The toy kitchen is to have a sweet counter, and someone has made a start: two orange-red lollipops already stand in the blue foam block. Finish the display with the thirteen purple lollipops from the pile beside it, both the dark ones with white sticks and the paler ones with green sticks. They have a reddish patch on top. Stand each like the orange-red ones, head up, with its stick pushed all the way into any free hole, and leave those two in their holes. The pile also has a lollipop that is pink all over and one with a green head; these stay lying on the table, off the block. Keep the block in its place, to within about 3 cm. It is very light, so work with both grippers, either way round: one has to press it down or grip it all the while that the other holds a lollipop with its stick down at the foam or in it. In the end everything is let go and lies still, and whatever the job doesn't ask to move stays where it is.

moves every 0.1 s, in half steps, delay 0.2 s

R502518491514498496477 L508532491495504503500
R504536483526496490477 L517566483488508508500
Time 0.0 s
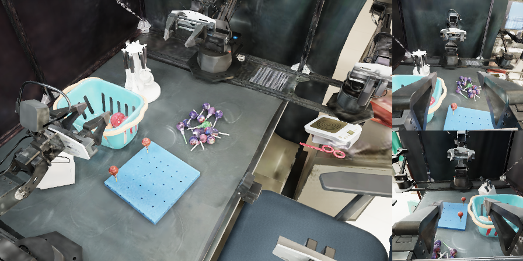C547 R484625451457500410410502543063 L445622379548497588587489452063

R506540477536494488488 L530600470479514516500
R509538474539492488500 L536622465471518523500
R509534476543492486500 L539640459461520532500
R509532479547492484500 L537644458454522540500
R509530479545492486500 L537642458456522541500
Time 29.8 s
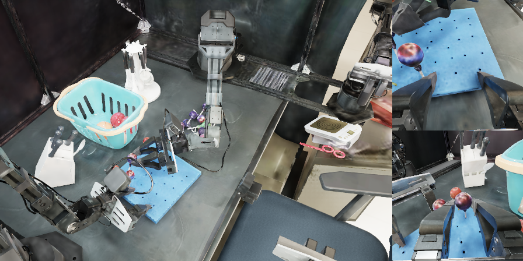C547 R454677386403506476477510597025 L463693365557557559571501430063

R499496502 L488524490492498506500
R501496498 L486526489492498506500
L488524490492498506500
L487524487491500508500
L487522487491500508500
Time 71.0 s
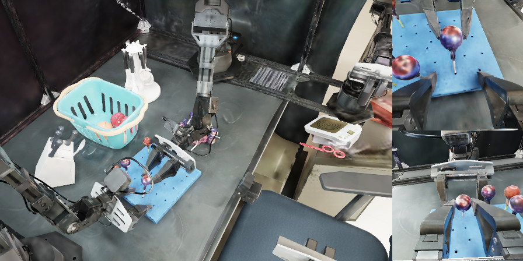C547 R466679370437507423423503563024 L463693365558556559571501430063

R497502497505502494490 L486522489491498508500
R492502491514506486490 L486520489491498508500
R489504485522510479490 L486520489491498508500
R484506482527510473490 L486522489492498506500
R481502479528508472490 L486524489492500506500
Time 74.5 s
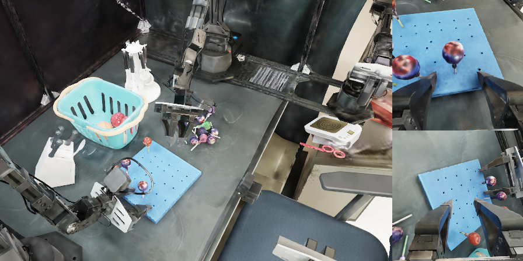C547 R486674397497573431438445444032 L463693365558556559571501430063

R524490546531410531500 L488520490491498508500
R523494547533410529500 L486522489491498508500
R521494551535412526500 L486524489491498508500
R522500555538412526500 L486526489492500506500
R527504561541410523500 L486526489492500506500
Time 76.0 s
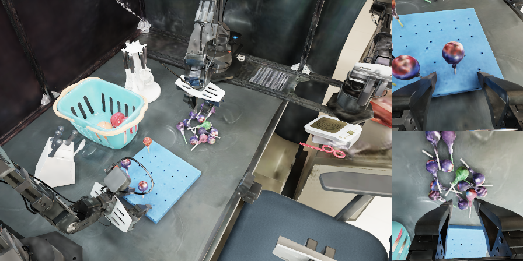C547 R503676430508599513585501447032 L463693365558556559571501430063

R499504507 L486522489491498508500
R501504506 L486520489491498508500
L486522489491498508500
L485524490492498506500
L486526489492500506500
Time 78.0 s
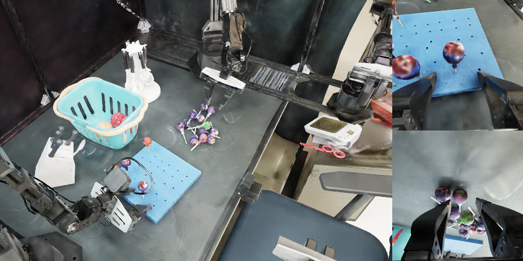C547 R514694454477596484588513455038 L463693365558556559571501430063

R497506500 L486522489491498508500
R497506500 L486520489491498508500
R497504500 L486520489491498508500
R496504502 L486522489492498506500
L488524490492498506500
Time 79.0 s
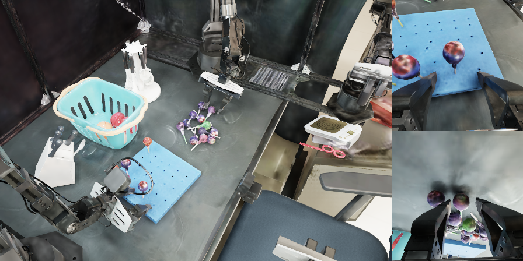C547 R513696454477596485588514455038 L463693365558556559571501430063

L488520490491498508500
L488520490492498506500
L486522491492498506500
L486524491492500506500
R500500500500500500462 L485524490492498506500
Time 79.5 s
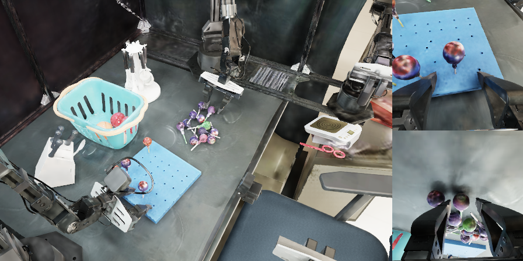C547 R513696454477596485588514455038 L463693365557557559571501430063

R501500498500498500462 L486522489492498506500
R500500500500500500477 L488522490492498506500
R500500500500500500478 L486522489491498508500
R500500500500500500478 L488522490492498506500
R500464503498504496490 L488522490492498506500
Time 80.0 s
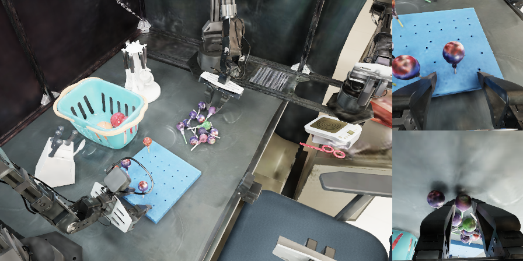C547 R513696454477596485588514455024 L463693365558557559571501430063

R503428505497506495490 L486526489491498508500
R492408478482538480490 L486524491492498506500
R482404449468568466490 L488524490492498506500
R467422426459586461490 L486524489491498508500
R462436417454590462490 L486522491491498508500
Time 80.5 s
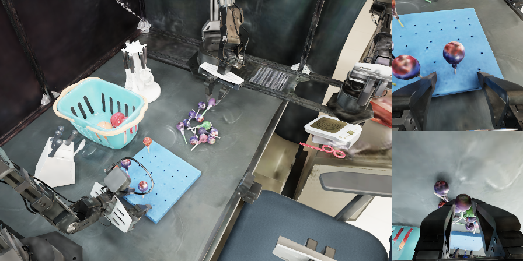C547 R512684453483597481578502438024 L463693365558556559571501430063

R462450414451586462490 L488520490491500508500
R460456413446584461490 L485520490491498508500
R463464415445582457490 L486522489492498506500
R465468420443580456490 L486522491492498506500
R467474424440576453490 L486524491492498506500
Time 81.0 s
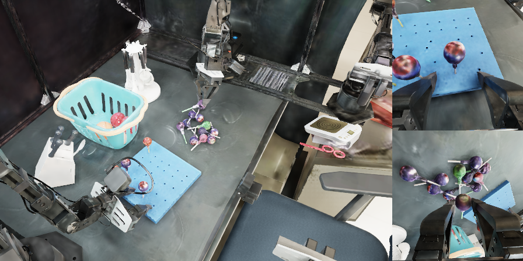C547 R503674437491589456517458411024 L463693365557557559571501430063

R468482429440574453490 L485524490492498506500
R463480431437574451490 L485524490492498506500
R461484434436572452490 L485522490491498508500
R458482432434574454490 L485522490491498508500
R456482430433572455490 L486522491492498506500
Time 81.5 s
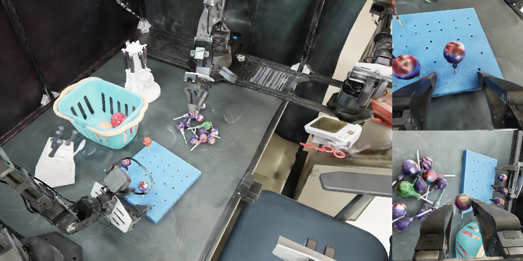C547 R496671422485566426452430447024 L463693365558556559571501430063

R454482426432572457490 L488522490492498506500
R454484423432570457490 L485524490491498508500
R450478413428570459490 L486522491492498506500
R447474407424568461490 L486522491492498506500
R442476401422564462490 L485522490491498508500
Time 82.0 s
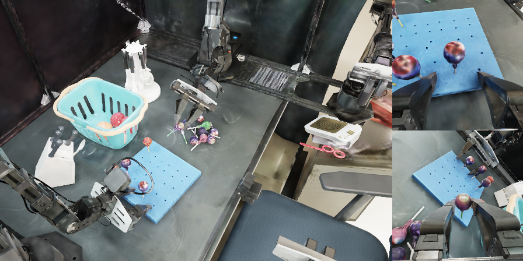C547 R485671407458536417418446518023 L463693365558557559571501430063

R436478395421562464490 L486522489491498508500
R435486400430554471490 L488522490492498506500
R438492408440548479490 L488522490492498506500
R452496427460532488490 L485522490492498506500
R462500443474520494490 L486524489492498506500
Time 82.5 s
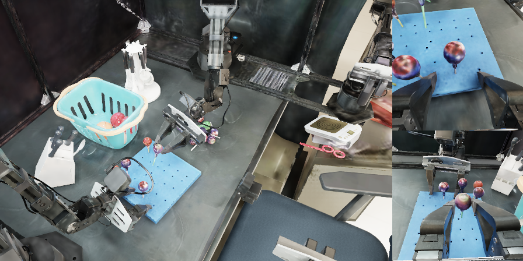C547 R470673386428512432431491572023 L463693365558557559571501430063

R477488465483510499490 L486524491492498506500
R486478483489506501490 L486524489491498508500
R493470489490504502490 L486522491491498508500
R498468490492502501490 L485522490491498508500
R499480492492500501490 L486522489491498508500
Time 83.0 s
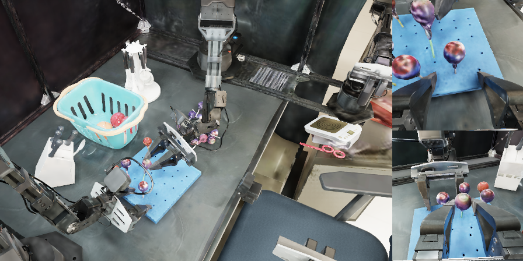C547 R465676380422509438437498578023 L463693365558556559571501430063

R499488492492500501490 L486522491492498506500
R499494494493500502490 L486522491492498506500
R499494494 L486522491492498506500
R499486494 L486522491492498506500
R499484494 L485522490492498506500
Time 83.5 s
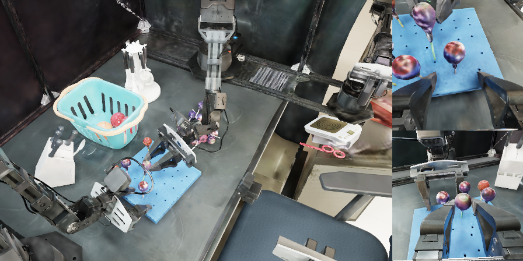C547 R465677380422507438437500578024 L463693365557557559571501430063

R499484494 L485524490491498508500
R499484494 L486522491492498506500
R498484496 L485522490492498506500
R501484496 L486522489492498506500
R500486497 L486524489491498508500
R500490497 L486522491492498506500
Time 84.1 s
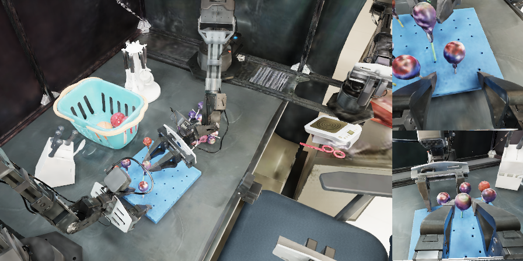C547 R465677379422507437437500578024 L463693365558557559571501430063

R500492497 L488522490492500506500
R500494500 L488524490492498506500
R500494500 L486522491492498506500
R500496500 L486522489491498508500
R500496500 L486520491492498506500
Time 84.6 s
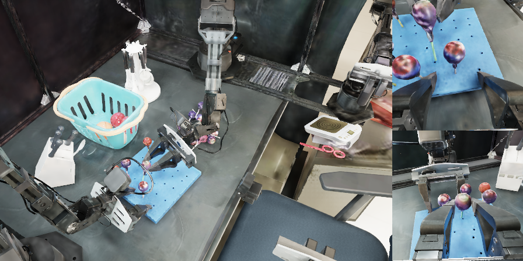C547 R465676379422506437437501578024 L463693365558556559571501430063

L486522489491498508500
L485522490491498508500
R500496500 L486522489491498508500
L486522491492498506500
L488522490492498506500
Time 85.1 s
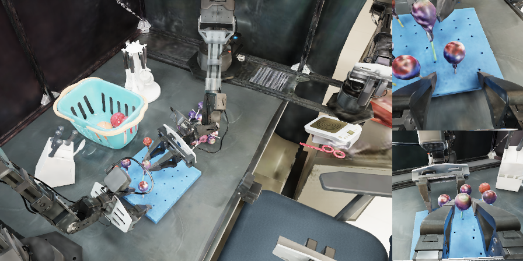C547 R465676379422506437437501578024 L463693365557557559571501430063

L486524489492498506500
L485524490492498506500
L488522490492498506500
L485522490491498508500
L486522489491498508500
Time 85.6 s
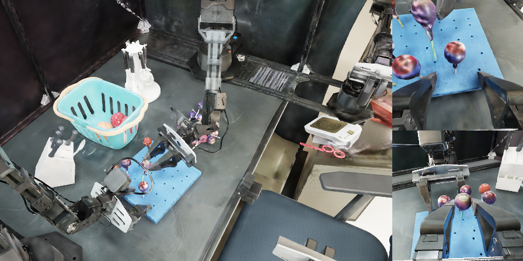C547 R465675379422506437437501578024 L463693365558556559571501430063

R499500504 L486522489491498508500
R498506509500502500490 L488522490492500506500
R498508506 L488522490492500506500
R498512506 L488524490492498506500
R499516504 L488524490492498506500
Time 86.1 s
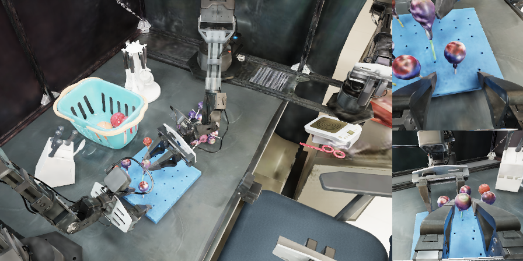C547 R465675379422505438438502578024 L463693365558557559571501430063

R499520504 L486522491492498506500
R499522504 L485520490491498508500
R499526504 L486520491491498508500
R501526506507500498490 L486522489491498508500
R501526508507500498490 L486522491492498506500
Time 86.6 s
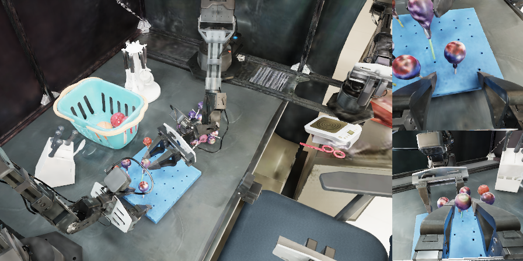C547 R465675379422504438438503578024 L463693365557557559571501430063

R501524506509500495490 L486524491492498506500
R499522504511502493490 L486524491492498506500
R493520496516504487490 L485524490492498506500
R488512490519506480490 L486522489491498508500
R481512482526502472490 L485520490491498508500
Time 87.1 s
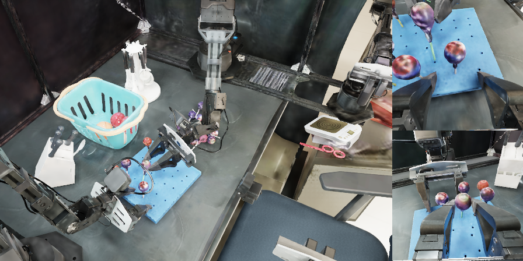C547 R465677380422510439439501579024 L463693365558557559571501430063

R480518481531496469490 L488520490492498506500
R480524483528496469490 L485524490492498506500
R483530486523500472490 L488524490492498506500
R491530492515502481490 L485524490492498506500
R493530499507502488490 L488522490492498506500
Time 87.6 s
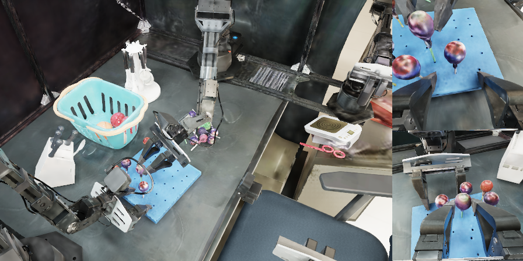C547 R461677376426536443438496578024 L463693365558557559571501430063

R500524500504500495490 L486522489491498508500
R500524500 L485522490491498508500
R500520500 L488520490492498506500
R501520498 L485524490491498508500
R500518500 L486522491492498506500
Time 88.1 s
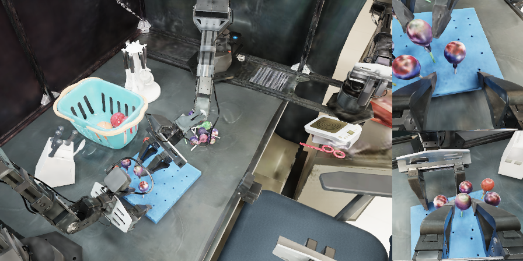C547 R460678376427540444438498579024 L463693365557557559571501430063

R500512500 L486524489492498506500
R502508501 L486524491492498506500
L486524489491498508500
L486522491492498506500
L486522489491498508500
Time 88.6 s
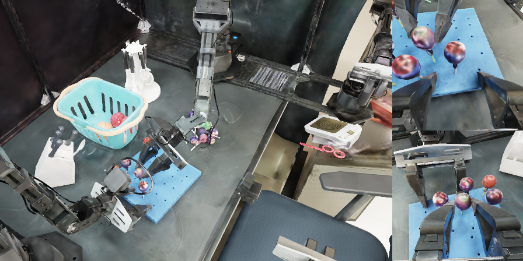C547 R460680376428541444438497578024 L463693365558556559571501430063

L486522489491498508500
L485520490491498508500
L486522489491500508500
L486524489492498506500
L488524490492498506500
L486522491492498506500
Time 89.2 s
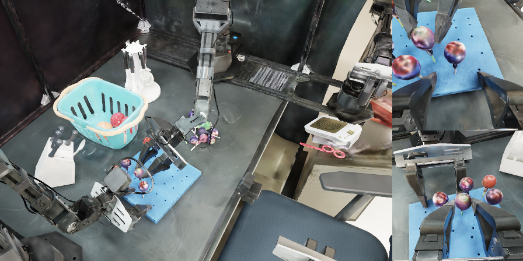C547 R460680376428541444438497578024 L463693365557557559571501430063

L485522490492498506500
L486522491492498506500
R500498500501500498514 L488522490492498506500
R500496500500500500509 L486522489491498508500
R517480511500498500506 L486522489491498508500
R531456523497494500500 L486520491492498506500
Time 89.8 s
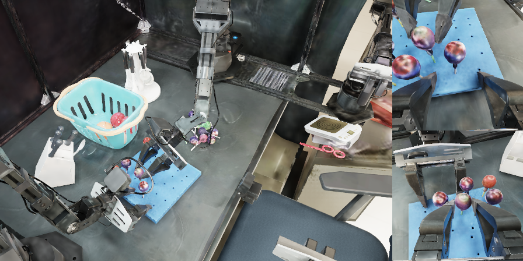C547 R460681376428542445438496578033 L463693365557557559571501430063

R550444543511468509500 L486524489492500506500
R568438553524440518500 L486522491492498506500
R568454559539422525500 L488524490492498506500
R560466562547416531500 L486524491492498506500
R544478562549416535500 L488522490492498506500
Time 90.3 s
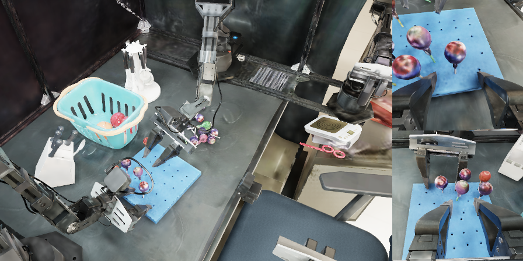C547 R470675385442546433419478555032 L463693365558557559571501430063

R541484560549416535500 L486520491491498508500
R539488553545414537500 L485520490491498508500
R539492550542412534500 L485522490491498508500
R537494549539410535500 L485522490492498506500
R536498550539410535500 L486522491492498506500
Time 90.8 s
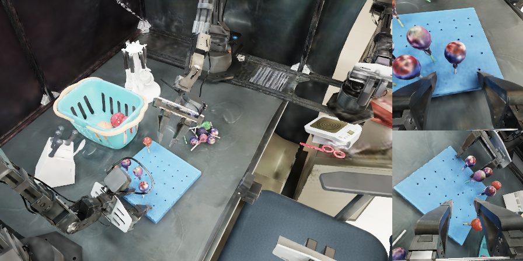C547 R479673397475562426419444481032 L463693365557557559571501430063

R535500549539412532500 L485524490492498506500
R532498547537410530500 L486524491492498506500
R531492541536408529500 L486524489492498506500
R528492541537408528500 L486522489491498508500
R527492546539408525500 L486522491491498508500
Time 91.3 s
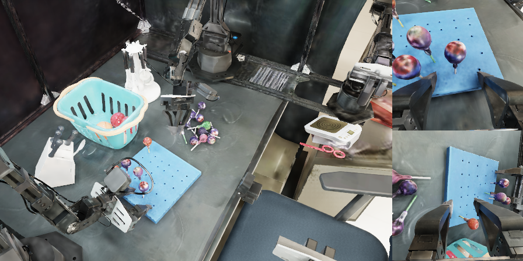C547 R486675409505581442474445421032 L463693365558556559571501430063

R529498550543408523500 L485522490491498508500
R530504555546410520500 L486522489491500508500
R533506558547408518500 L485522490492498506500
R539504560544414516500 L486522491492498506500
R540504561543420514500 L485524490492498506500
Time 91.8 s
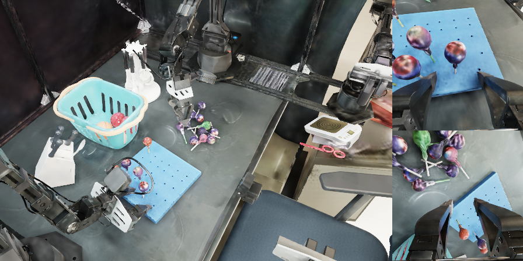C547 R491676420517597481545475414032 L463693365557557559571501430063

R535502558537432512500 L485524490492498506500
R532502552532442511500 L486522491492498506500
R522502533521466507500 L488522490491498508500
R513498513509486502500 L486522489491498508500
R505500504 L485520490491498508500
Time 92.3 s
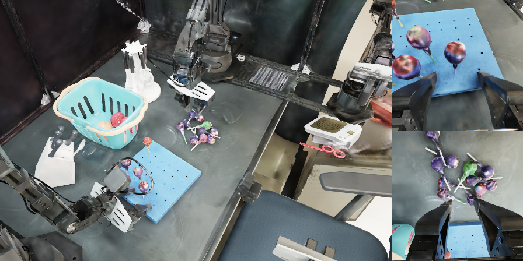C547 R498677432509599513582500443032 L463693365558556559571501430063

R503500503 L488522490492498506500
R504498501 L485524490492498506500
R503500503 L485524490492498506500
L486522491492498506500
L488522490492498506500
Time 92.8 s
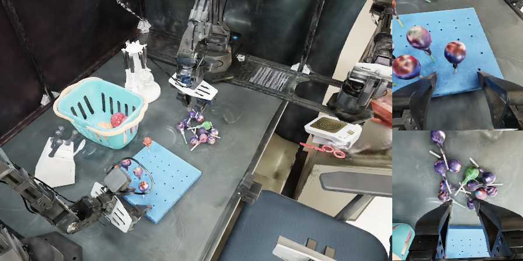C547 R499677433509599514583500444032 L463693365558556559571501430063

L485524490491498508500
L488522490491498508500
L488522490492498506500
L488520490492498506500
L485522490492498506500
R507504532492500509512 L485522490491498508500
R516510565485500519512 L485524490491498508500
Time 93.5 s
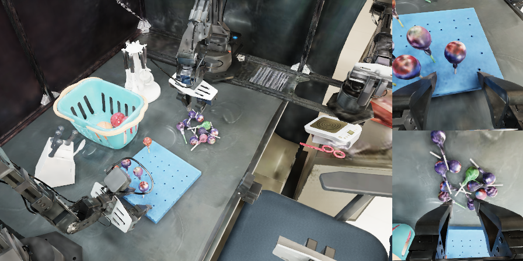C547 R499677433509599514583500444032 L463693365558557559571501430063

R523512592466498532507 L486522491492498506500
R527516603454496537500 L486522491492498506500
R524522603446492531500 L486524491492498506500
R523530602443488523500 L486524491492498506500
R517548586454492509500 L486522491492498506500
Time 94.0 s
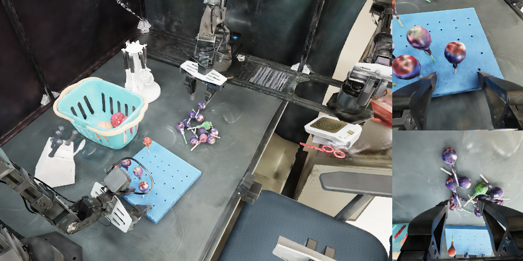C547 R503679450489599488583503445043 L463693365558557559571501430063

R515562570466496498500 L486520491491498508500
R505570535484500494500 L485522490491498508500
R494572508496502499500 L486520491492498506500
R493566496 L485522490492498506500
R494558495 L486522491492498506500
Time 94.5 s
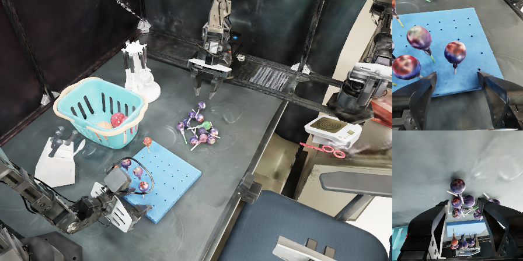C547 R505689460487592463585491448043 L463693365557557559571501430063

R496540502 L486524491492498506500
R498524509 L488522490492498506500
R500514513 L486522491492498506500
R500512513 L485522490491498508500
R500512513 L488520490492500506500
